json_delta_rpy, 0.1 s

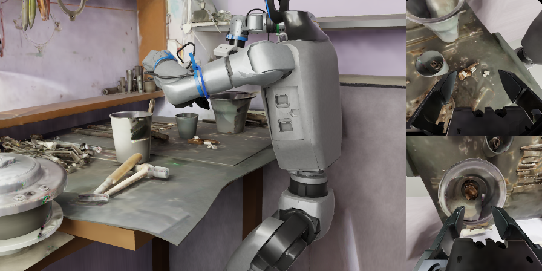R 293 -229 164, 13 8 -99, 99 -3 13, 50. L 268 -3 114, -31 -67 -68, -92 39 3, 78. Camera -367 951 272, 53 -82 -21, -84 -54 -1

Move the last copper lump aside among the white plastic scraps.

{"right": {"rotation": {"roll": 0.0, "pitch": -0.2, "yaw": 0.1}}, "left": {"position": {"x": 3.0, "y": -2.9, "z": -3.7}, "rotation": {"roll": 3.6, "pitch": -2.4, "yaw": -3.4}, "grip": 0.80}}
